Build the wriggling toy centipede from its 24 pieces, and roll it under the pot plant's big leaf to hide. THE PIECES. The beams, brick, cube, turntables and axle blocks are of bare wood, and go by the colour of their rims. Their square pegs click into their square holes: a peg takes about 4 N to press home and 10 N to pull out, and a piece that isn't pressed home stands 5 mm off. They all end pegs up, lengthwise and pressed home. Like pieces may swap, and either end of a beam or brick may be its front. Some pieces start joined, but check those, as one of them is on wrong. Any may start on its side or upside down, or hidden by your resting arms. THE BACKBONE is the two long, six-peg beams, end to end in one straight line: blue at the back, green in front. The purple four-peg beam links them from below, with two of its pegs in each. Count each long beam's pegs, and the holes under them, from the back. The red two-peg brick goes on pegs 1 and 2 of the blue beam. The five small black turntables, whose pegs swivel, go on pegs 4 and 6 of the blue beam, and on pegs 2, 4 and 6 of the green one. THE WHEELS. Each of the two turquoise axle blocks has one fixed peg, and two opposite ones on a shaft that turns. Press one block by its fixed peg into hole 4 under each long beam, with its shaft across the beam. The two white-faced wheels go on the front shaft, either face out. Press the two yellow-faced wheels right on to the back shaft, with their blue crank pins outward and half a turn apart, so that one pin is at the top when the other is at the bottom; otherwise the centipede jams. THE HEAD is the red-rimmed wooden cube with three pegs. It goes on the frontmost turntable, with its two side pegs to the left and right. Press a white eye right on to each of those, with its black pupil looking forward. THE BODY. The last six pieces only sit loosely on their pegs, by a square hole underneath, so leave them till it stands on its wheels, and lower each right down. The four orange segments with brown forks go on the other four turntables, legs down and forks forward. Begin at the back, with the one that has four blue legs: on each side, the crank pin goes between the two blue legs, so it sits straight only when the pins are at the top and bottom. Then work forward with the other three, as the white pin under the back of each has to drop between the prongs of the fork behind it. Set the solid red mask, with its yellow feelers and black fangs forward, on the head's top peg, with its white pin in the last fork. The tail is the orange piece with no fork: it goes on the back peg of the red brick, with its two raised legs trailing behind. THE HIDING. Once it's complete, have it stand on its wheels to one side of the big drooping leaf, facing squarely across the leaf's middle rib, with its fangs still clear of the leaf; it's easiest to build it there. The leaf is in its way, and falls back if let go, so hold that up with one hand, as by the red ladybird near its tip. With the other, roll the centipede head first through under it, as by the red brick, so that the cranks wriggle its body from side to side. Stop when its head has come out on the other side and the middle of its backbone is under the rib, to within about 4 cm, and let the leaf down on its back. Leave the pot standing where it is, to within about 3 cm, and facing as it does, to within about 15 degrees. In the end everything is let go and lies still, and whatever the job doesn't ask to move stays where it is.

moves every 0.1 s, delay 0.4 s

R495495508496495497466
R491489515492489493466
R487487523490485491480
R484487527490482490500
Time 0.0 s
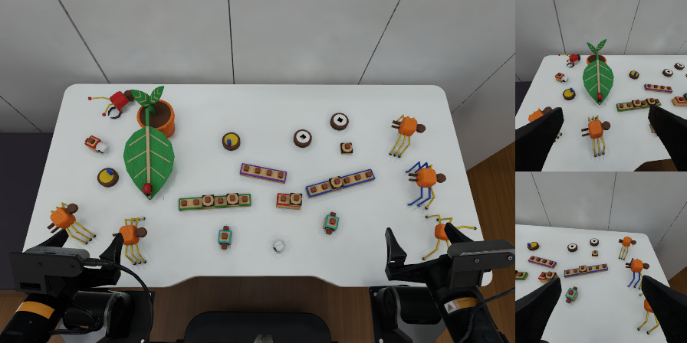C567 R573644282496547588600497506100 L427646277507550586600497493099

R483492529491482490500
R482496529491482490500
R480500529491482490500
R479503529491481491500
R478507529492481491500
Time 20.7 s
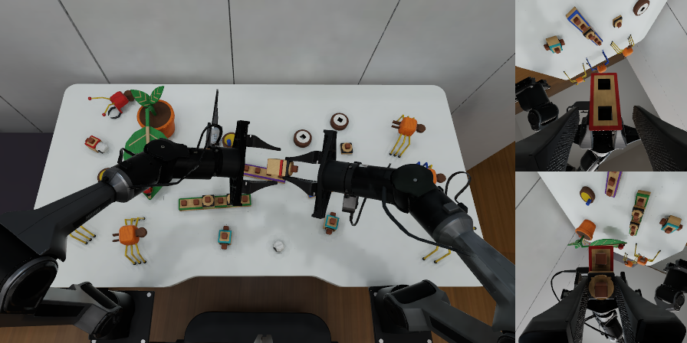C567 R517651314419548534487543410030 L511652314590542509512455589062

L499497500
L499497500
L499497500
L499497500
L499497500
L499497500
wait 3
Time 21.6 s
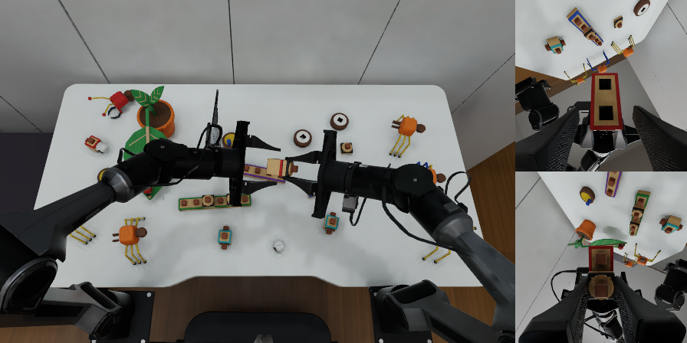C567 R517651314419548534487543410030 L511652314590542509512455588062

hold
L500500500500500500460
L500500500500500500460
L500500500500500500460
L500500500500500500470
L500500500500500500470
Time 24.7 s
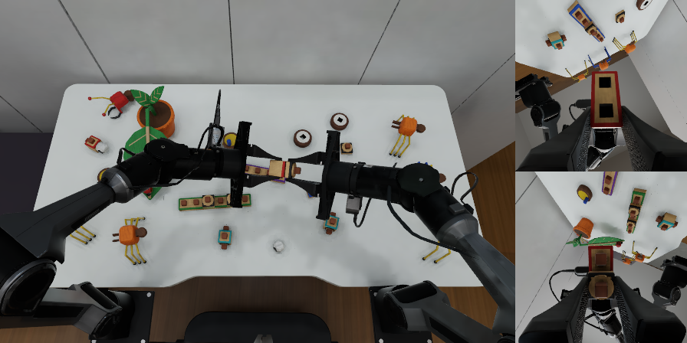C567 R518650313418548532489541409030 L512651312591541507513455588031

R516497510505506497490 L474526528501488509490
R516497510505506497490 L472527530501488509490
R517497510505507497490 L471528531501487510490
R517497511505507497490 L470529532501487510490
R518497511505507497490 L469530533501486510490
R519497512505507496490 L467532534501486511490
R518497511506507496490 L467532534501486511490
R518497512506507497490 L467531534501486511490
R518497512506507497490 L467531534501486511490
R518497512506507496490 L467531534501486511490
R518497511506507496490 L467532534501486511490
R518497511505507496490 L467532535501485511490
R518497512505507496490 L467531534501486511490
R518497512505507497490 L467531534501486511490
R519497512506508496490 L466533536501485511490
R520497513506508496490 L464535538501484512490
R520496514506508496490 L462536539501484513490
R521496514507509496490 L460537541501483513490
R522496514507509496490 L459538542501482513490
R522496515507509496490 L457540543501482514490
R522496515507509496490 L457540543501482514490
R522496515507509495490 L457540543501482514490
R522496515507509496490 L457540543501482514490
R512497507504505497490 L476528521500490509490
R506499502502502498490 L498513499498499502490
R505499502 L502509495
R504499502 L502509496
R504499502 L502508496
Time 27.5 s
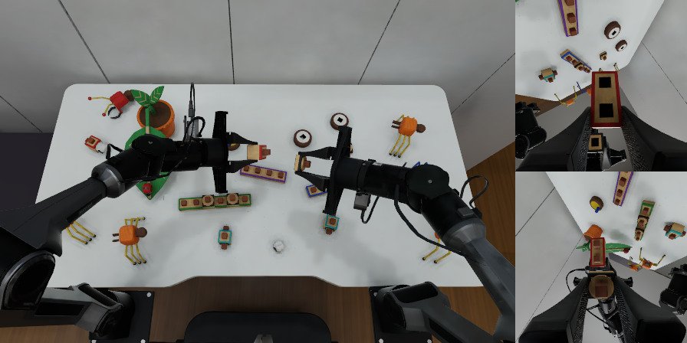C567 R523649316422548540484546413030 L499659325582552525503453588031

R504499502 L502508496
R504499502 L502508496
R504499502 L502508496
R504499502 L502508496
R504499502 L502507497
R503500502 L501505498
R502500501 L501502499
hold
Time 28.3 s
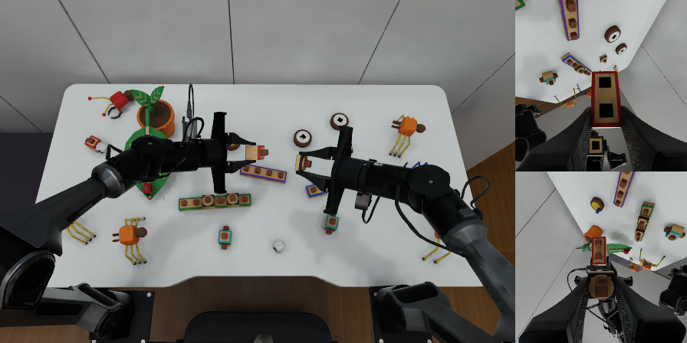C567 R524648316422549540484547413030 L499660325582552524503454589031

hold
R506501499504497496490 L496499498503502502490
R512502497508493492490 L491497496506503504490
R511504496512488489490 L487496494508505506490
R506505494514484487490 L484493494510505507490
R502506494514482486490 L483492495511505507490
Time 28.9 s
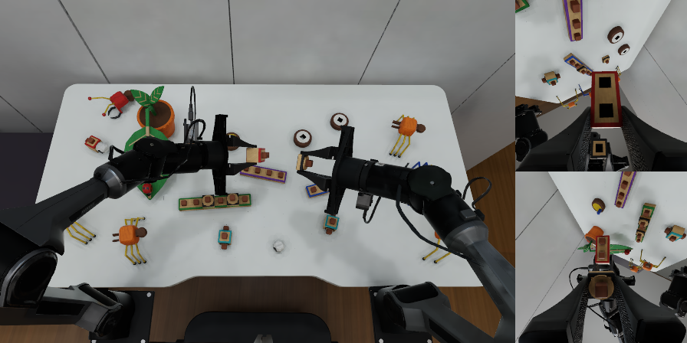C567 R525648317423549541484548414030 L500661324582553523504455589031

R501507495514482486490 L483492494511505507490
R501510496513482486490 L482492495511505507490
R501511497513481486490 L482493495511505507490
R501512498513481487490 L482493495511505508490
R501512498512481487490 L482493494511505508490
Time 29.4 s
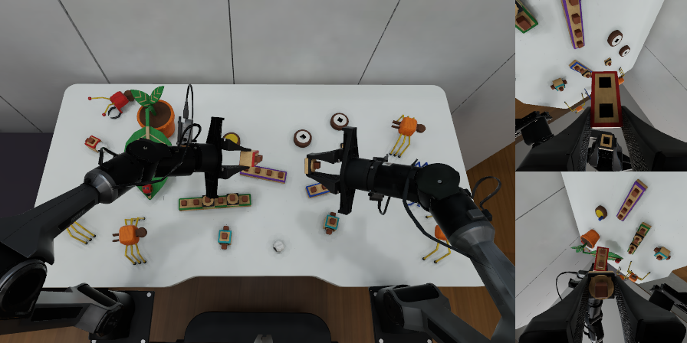C567 R528650315425554538508564423030 L495661321579557524513447584031

R502512498512481487490 L482494494510505508490
R502512498512480487490 L481494494510505507490
R502512498512480487490 L481495495510505508490
R502512498512480488490 L482495494510505508490
R502512498512479488490 L482495495511504508490
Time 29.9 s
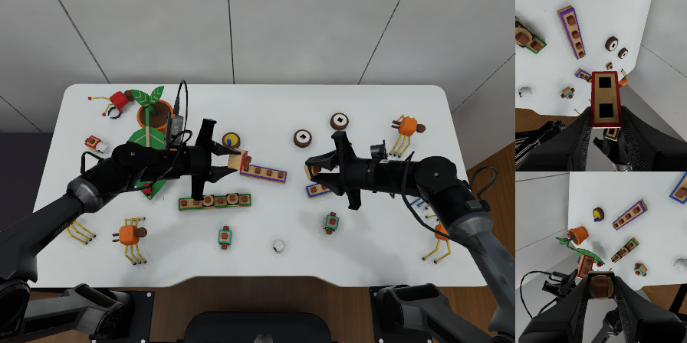C567 R529653315427561531536572441030 L489659319575561526524438575031

R502513498512479488490 L481495495511504508490
R502513499511479488490 L481495496511504509490
R502513499511479489490 L480495496510504509490
R501513499511478489490 L480496496510504509490
R501513499511478489490 L480496496510503509490
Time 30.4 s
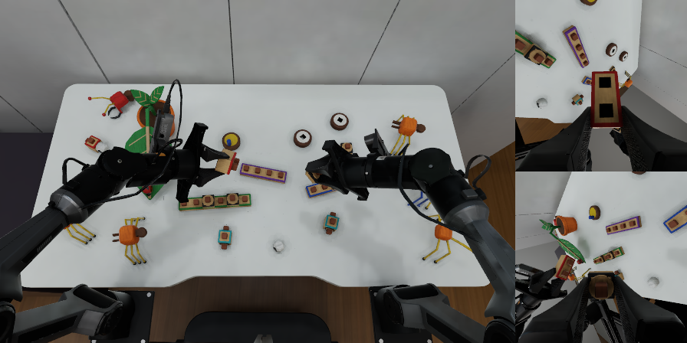C567 R530657315431568524560573467030 L483658317570565529534433566031

R502513499511478489490 L480496496510503509490
R501513499510477489490 L480496497510503509490
R501513499510476490490 L480496497510503509490
R501514499510476490490 L480497497510503510490
R501514499510476490490 L479497497510503510490
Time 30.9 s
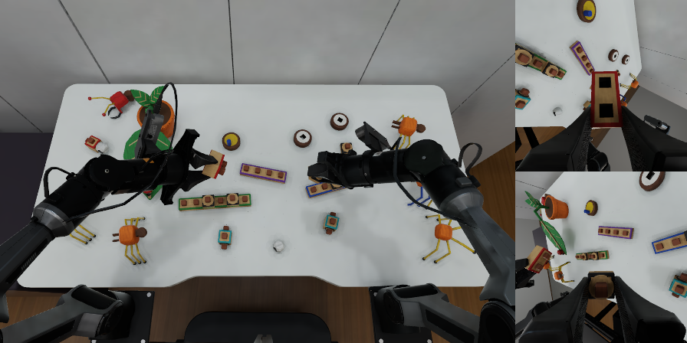C567 R532661316436575518576565496030 L476657314565569533545431556031

R501514499510476490490 L479497498510503510490
R502513500509476491490 L479497497510503510490
R502513500509476491490 L479497498510502510490
R501514500509476491490 L479496498510502510490
R501514500509476491490 L479496498510502510490
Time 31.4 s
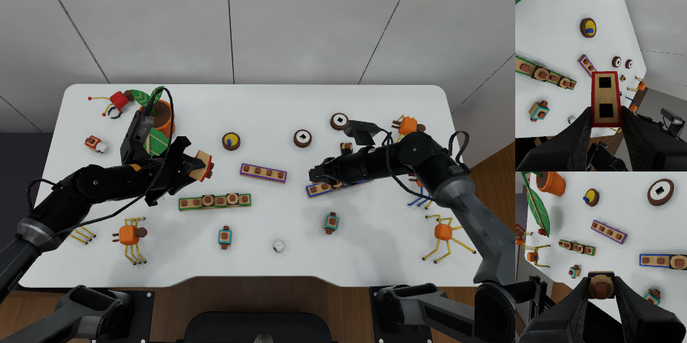C567 R534666316443581512580552529030 L470656313558572538556431546031

R501514501508476492490 L479496498510502511490
R501514502508476492490 L478496498509502511490
R501515502508475492490 L478496498509502511490
R501515501508475492490 L478496498509501511490
R501515502508475493490 L478496498509501511490
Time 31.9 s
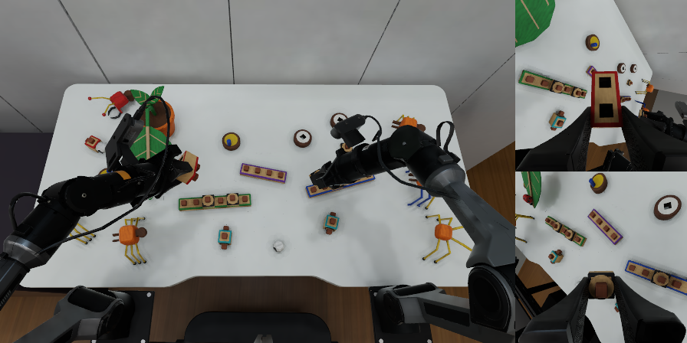C567 R535671317450586507572538558030 L463656311551574544566434536031

R501515503508475493490 L478496499509501511490
R501516503507475493490 L478496499509501510490
R501516503507475493490 L478496499509501511490
R501517504507474493490 L478495498510501511490
R500517504507474494490 L478495498509500511490
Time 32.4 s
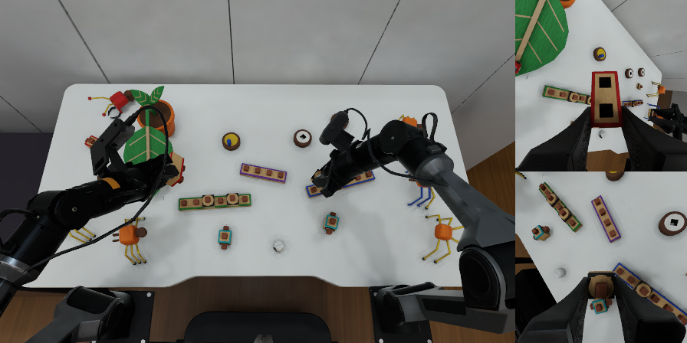C567 R536676318457590502553523582030 L455655310542576550575440528031

R500518505507474494490 L478495499509500511490
R500518505507475494490 L478495499509500511490
R500520505507475494490 L477494499509500512490
R500521504506475495490 L477494499509500512490
R499524504506474495490 L477494499509500512490
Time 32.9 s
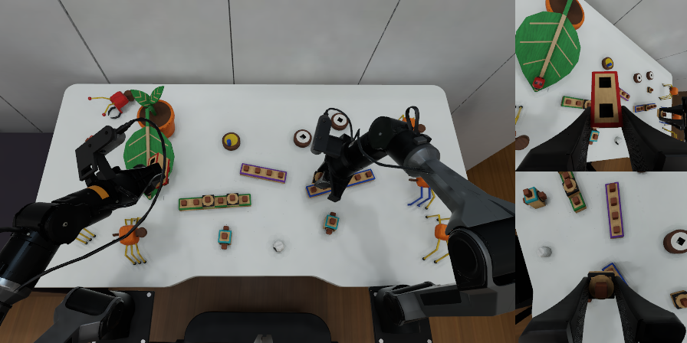C567 R538682319464593498524512596030 L448654308533576556583448521031

R499525504505475495490 L478494498508500511490
R498519503503481497490 L484494499506499508490
R498517502502487498490 L488494500505499507490
R498516501501491499490 L489495500505499506490
R498517500501493499490 L491495500505499504490
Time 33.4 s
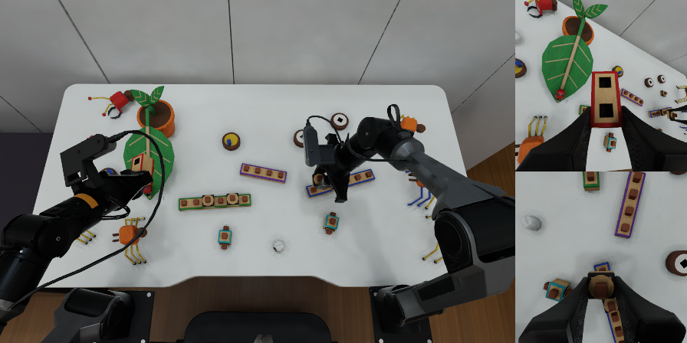C567 R539690321471596495492503600030 L441653307523574563590459515031

R498516499500494499490 L492495500504499503490
R498515497500495499490 L493495501504499503490
R498515495499495499490 L493495501504499503490
R498515494499496499490 L492495501504499503490
R498515494498496499490 L492495502504499503490
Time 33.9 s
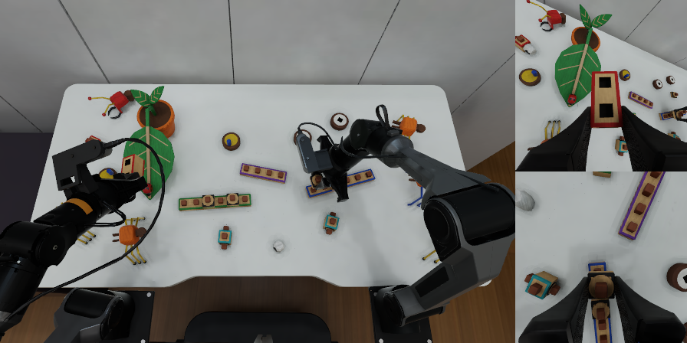C567 R539695323473596496480499598030 L438653306519574565592464514031

R498513494498496499490 L493495502504499503490
R498510494498497499490 L494495502503499502490
R498507494498498499490 L495495502503499502490
R498506493 L496494502503499501490
R498506493 L496495502503499501490
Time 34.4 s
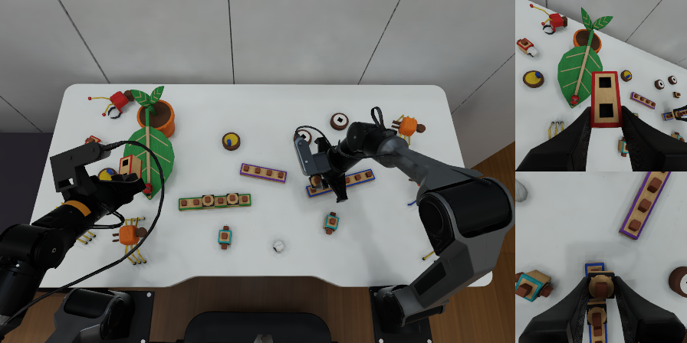C567 R539698323474597495476498597030 L437653306517573566593466513031

R498506493 L496494502503499501490
R499506493 L496495502503499502490
R499506494 L496495502503499501490
R499505495 L496494502503498501490
R499504495 L496494502503498501490
R499504496 L496494502503498501490
R499504496 L496495502503499501490
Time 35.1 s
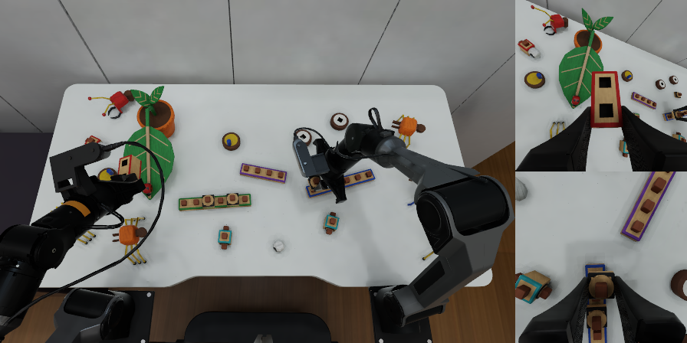C567 R538699322475597495475499597030 L436653306516573566594467513031

R500504496 L497494502503499500490
R500504496 L497494502503499500490
R499504496 L498494502
R499504496 L498494502
R500504496 L498494502503499500490
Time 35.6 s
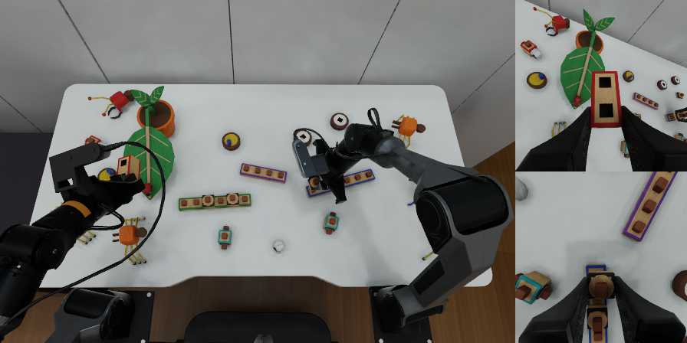C567 R538699322475597495475499597030 L436653306516573566594468513031

R500504496 L497494502503499500490
R500504496 L497494502503499500490
R500504496 L497494502503499500490
R500504496 L498494502503499500490
R499503497 L498494502503499499490
R499502498 L497494502503498499490
L497494502503498500490
L497495502503498500490
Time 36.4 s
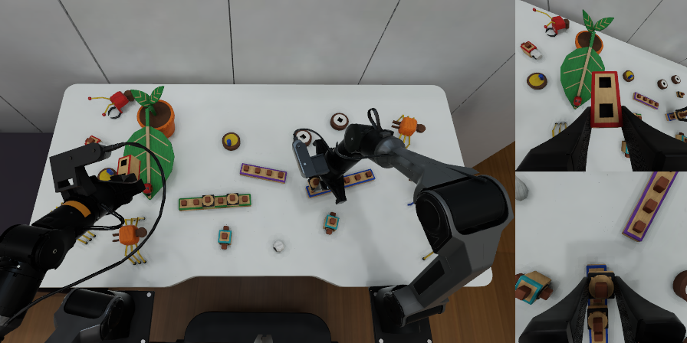C567 R539700322475597494475499597030 L436653306516573566594468513031

L497495502503498500490
L497495502
L497494502
L497494502
R500502497 L499496502502500500490
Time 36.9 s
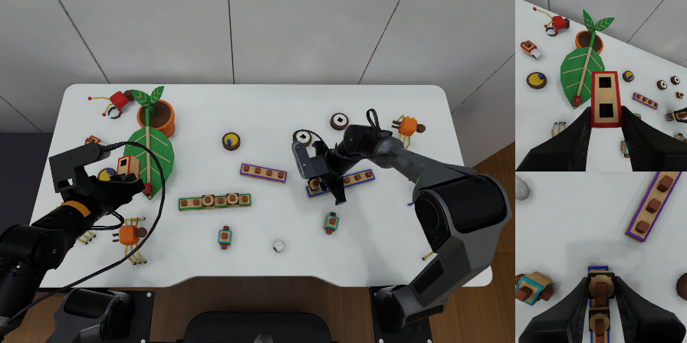C567 R538700321475597494475500597030 L436653306516573566594468513031

R501504496499499500490 L499499501500500500490
R501504497 L499498501
R500502498 L499497501
L498495502
L498495502
L498494502
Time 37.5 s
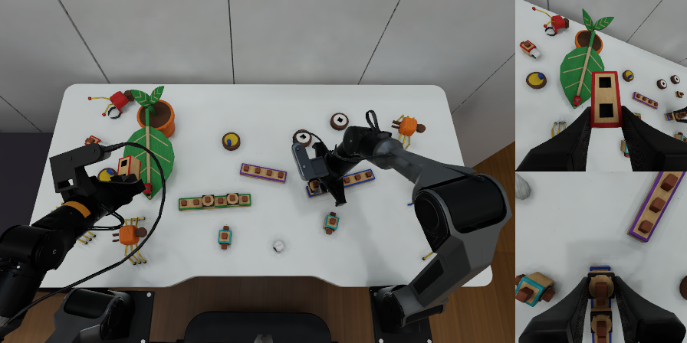C567 R539701321476597493475501597030 L436653306516574566594468513031

L498494502503499500490
L498495502
L498495503
L497495503
L498495503
L498495503
L497495503
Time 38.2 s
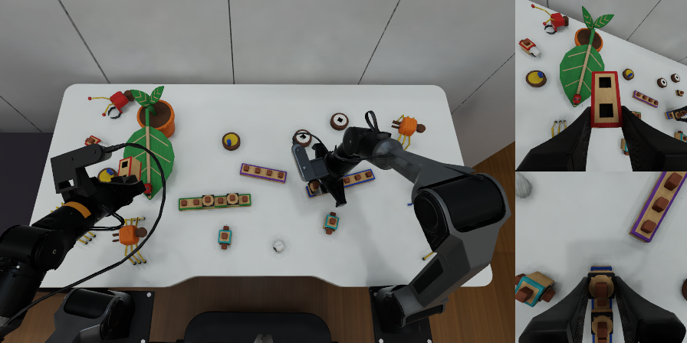C567 R539701320476597493474501597030 L436653305516574565594468513031

L497495503
L497495503
L497495503
L497495503
L497495503
L498495503
L498495503
L497495503
L498495503
L498496503
L497496503
L498495503
L498496503
L498496503
L498495503
L498496503
L498496503
L498496503
R500502500 L499496502501499500490
R499503500 L500496500500500500490
R499503500 L500496500
R499502500 L500495500
R500502499 L500495501
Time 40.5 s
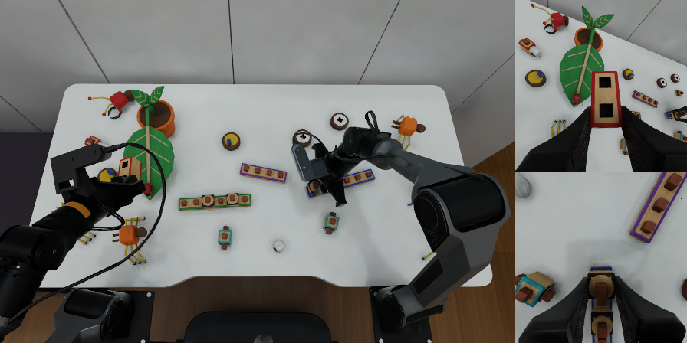C567 R539701320476597493474501597030 L436653305516574565594468513031

R500502499 L500495502
R500502499 L500495502
L500494502
L500494502
L500494502
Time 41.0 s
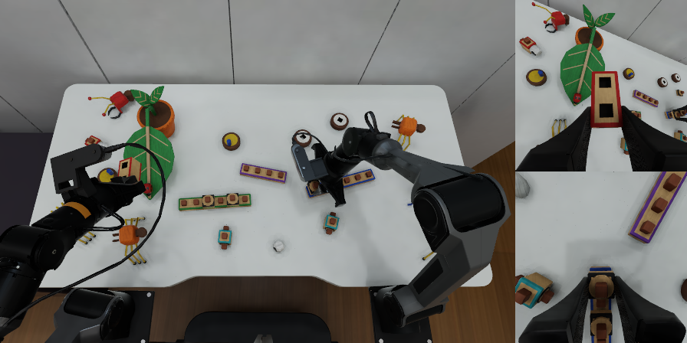C567 R538702320476597493474500597030 L436653305516574565594468513031

L500495501
L500495501
L500495501
L500495501
L499495501
L499495501
L499496502
L500495502
L500495501
L500495501
L499495502
L499495502
L499495502
L500495501
L500495501
L499495501
L499495502
L499495502
L500495501
L500495501
L500495501
R500501501499500501490 L500496501
R501501501 L500496500500500500490
R501502501 L500496500
L500496500
R501501501 L500495501
R501502501 L499495502
R501502501 L499495502
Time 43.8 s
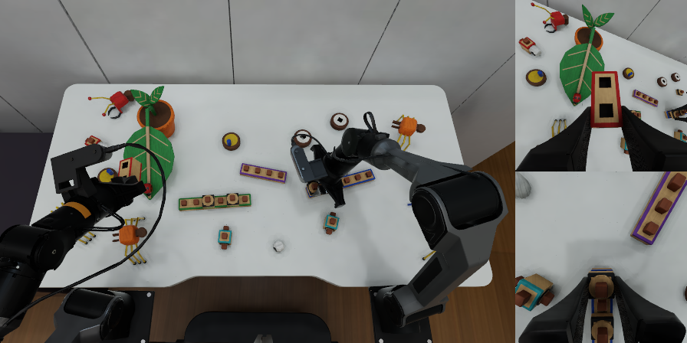C567 R538703320475596492473501596030 L436654305517575564594468513031

R501503502 L499495502
R501504501 L500495501
R502505501 L500495501
R502505500 L499495502
R502506500 L499495502
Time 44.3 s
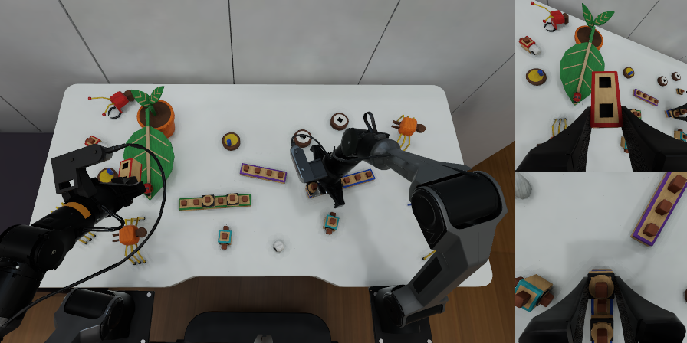C567 R538703320475596492473501596030 L436654305517575564594468513031

R502506500 L499495502
R502506500 L500495501
R502506500 L500495501
R503506500 L499495501
R503506500 L499495502
R502506500 L499495502
R502506500 L500495502
R503506500 L500495502
R503506500 L499495502
R503506500 L499495502
R502506500 L499495502
R502506500 L500495502
R503506500 L500495502
R503506500 L499496501
R502506500 L499497501
R502506500 L499497501
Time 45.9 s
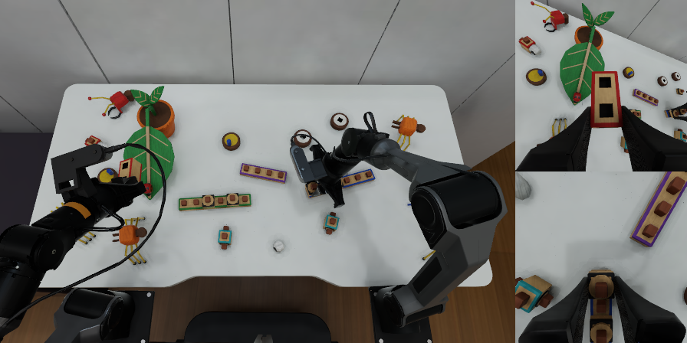C567 R537703320474596492473501596030 L436653305517575564594468513031

R502506500 L500497501
R503506500 L500498501
R503506500 L500498501
R503506500 L499498501
R502506500 L499498501
R502506500 L499498501
R503506500 L500498501
R503506500 L500498501
R503506500 L500498501
R502500500 L499498501
R502494500 L499498501
R502490499 L499498501
R502485500 L500498501
R502486501 L500498501
R502488503 L500498500
R502491505 L499498501
R503493504 L499498501
R502494504 L499498501
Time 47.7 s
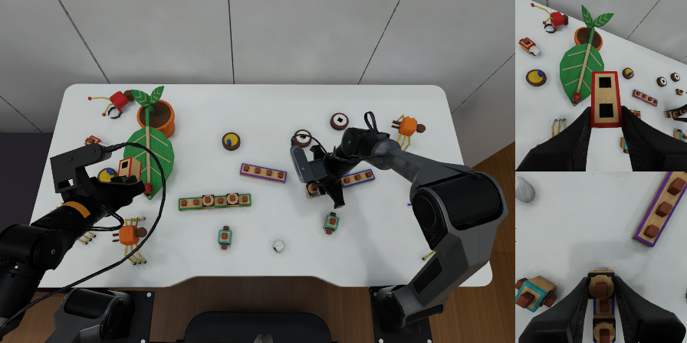C567 R537701319474596490474502596030 L436653305517575564594468513031

R501495503 L500498500
R501496503 L500498500
R501496503 L500498501
R501496503 L499498501
R501496503 L499498501
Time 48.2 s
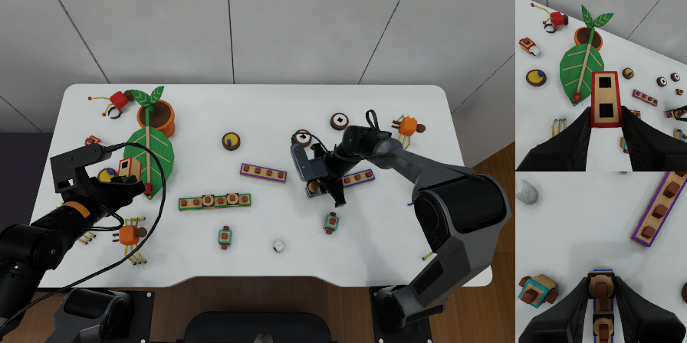C567 R538700320474596491473502596030 L436653305517575564594468513031

R501496503 L500498501
R501497502 L500498500
R501498501 L500498500
L499498501
L499498501
L499498501
L500498501
L500498500
L500497501
L499498501
L499498501
hold
hold
L500498500
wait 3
R501502500501500499490
R502504501
R502506501501501499490
R502507502
R502507501
R502507500
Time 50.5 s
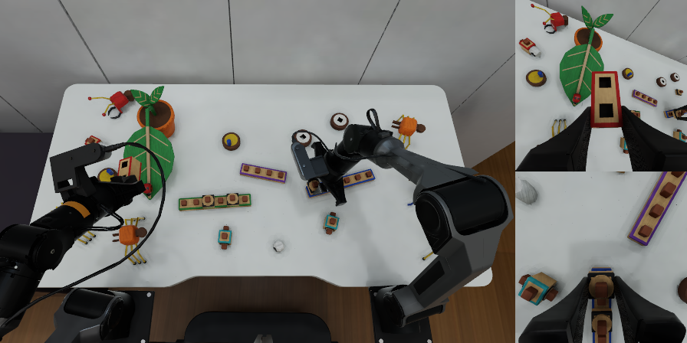C567 R538699320475596492473501596030 L436652305517574565594468513031

R501507498
R501506498
R501506498
R501506498
R500506498
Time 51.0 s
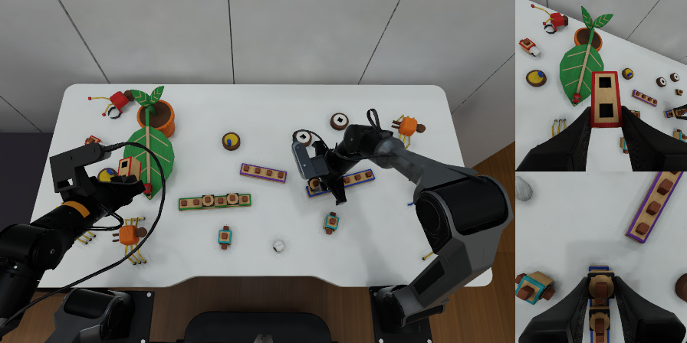C567 R538699321475597494474500597030 L436652305517574565594468513031

R500506498
R501506498
R501506498
R501506498
R500506498
R501506498
R500505498
R500505498
R500505498
R500505499
R500504499
R500504499
R500504499
R500504499
R500504499
R500504499
R500503499
R500503499
R500503499
R500503499
R500506499
R500509498
R500508498
R500505499
R499502499
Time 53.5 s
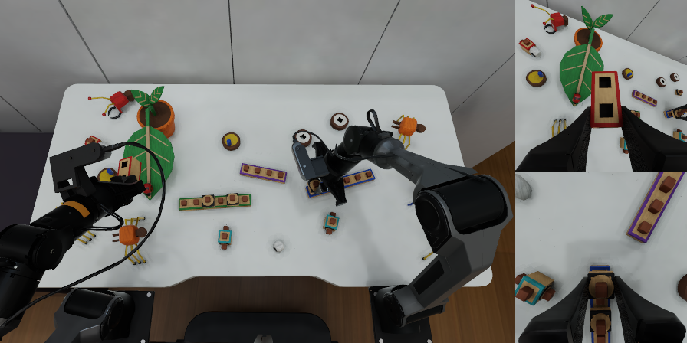C567 R539700321475597493474500597030 L436652305517574565594468513031

R499502499
R499501499
hold
hold
R499502499
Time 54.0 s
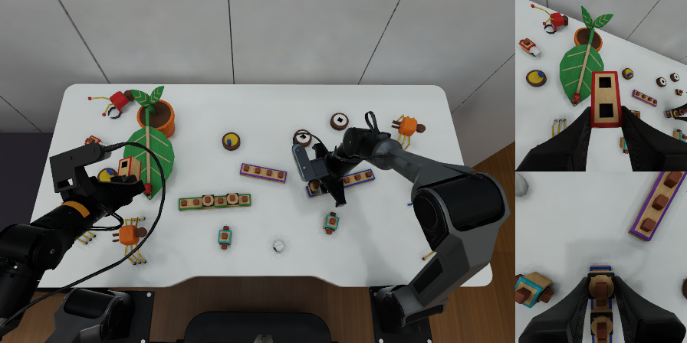C567 R539702321476597493475500597030 L436652305517574565594468513031

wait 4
R499501499
R498502499
R498501499
hold
hold
hold
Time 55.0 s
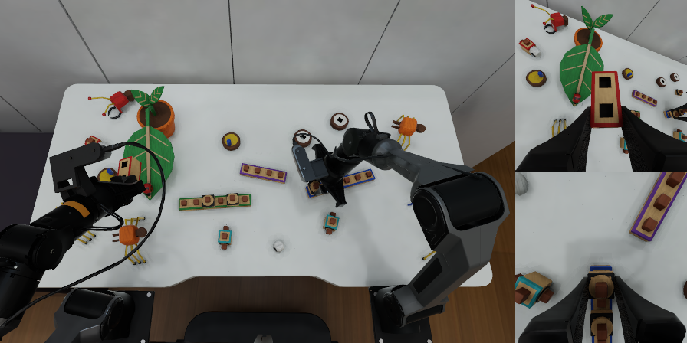C567 R539703321476597493474501597030 L436652305517574565594468513031

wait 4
R499500500499501500490
R498500500
R499501500
R499502500
R499502500
R499503500
R499504501
R499503501
R499503501
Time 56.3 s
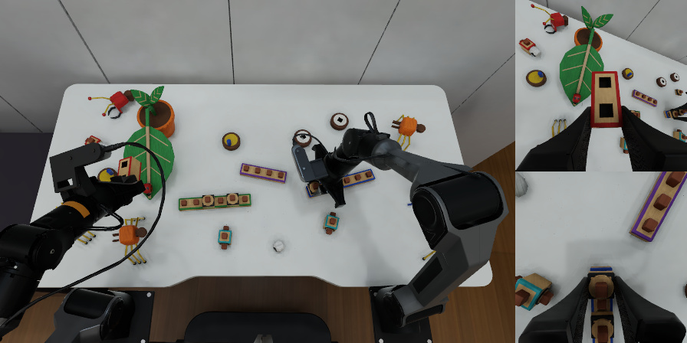C567 R539703320475597493475501597030 L436652305517574565594468513031

R499502500
hold
hold
hold
hold
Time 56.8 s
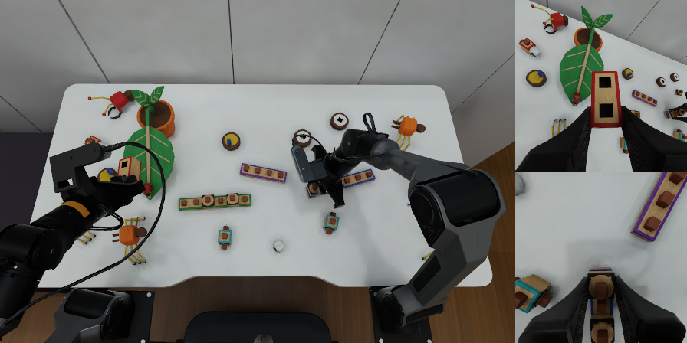C567 R539704320476597492475502597030 L436652305517574565594468513031

R501506497499499500490
R503510494498498499490
R504513492497498498490
R504516490495499498490
R505517489495499498490
R506518487494499497490
R506517487494499497490
R506517487494499497490
R504512491496499498490
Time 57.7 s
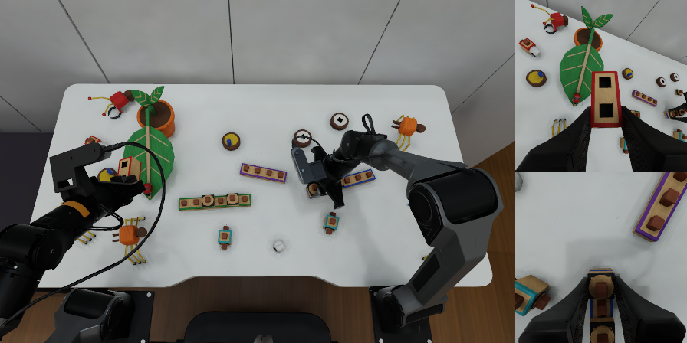C567 R539706320476597492475501597030 L436652305517574565594468513031

R502506496498500499490
R501502498499500500490
R499499501500500501490
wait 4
R500500501500500500516
R500500501500500500516
R500500501500501500513
hold
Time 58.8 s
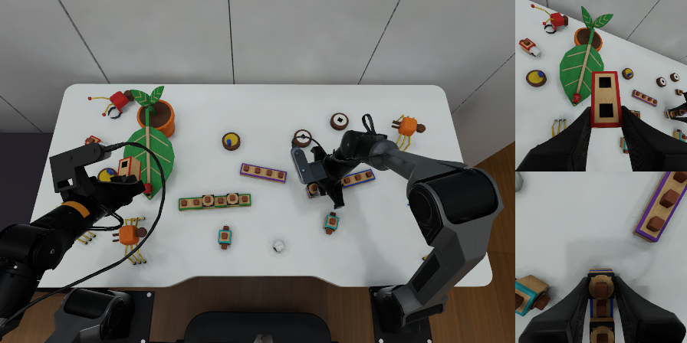C567 R539706320475597492474501597030 L436652305517574565594468513031

R501499502
R501499501
R501499501
hold
hold
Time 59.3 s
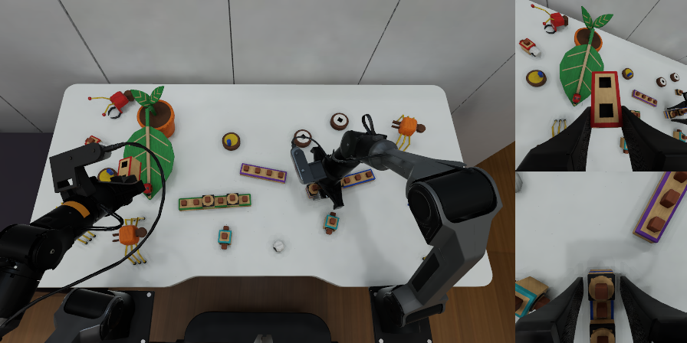C567 R538706320475596492475501597044 L436652305517574565594468513031

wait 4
R504486502501500499517 L507497504498499496490
R507472504502500499517 L513493507497498492490
R505467511508503498509 L519491510496498488490
R503467519515506497500 L523492510494498487490
R499470523521508498500 L525493509493498486490
R496472525523509498500 L525493509493498486490
R492473522524509501500 L525494509492498486490
R490472521524508503500 L525494509492498486490
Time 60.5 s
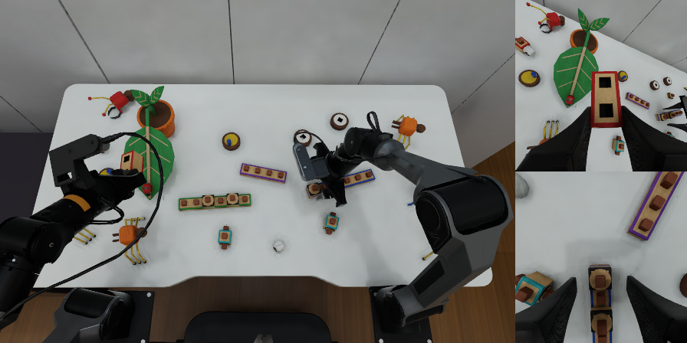C567 R540698322476597498478496598061 L440649308522574564591460515031

R486470519524507506500 L526494509491498486490
R484467518524507507500 L527494509491498486490
R480464515523505510500 L527494508491498486490
R478462513523504512500 L527494508491498487490
R476460510522503514500 L527495508491498487490
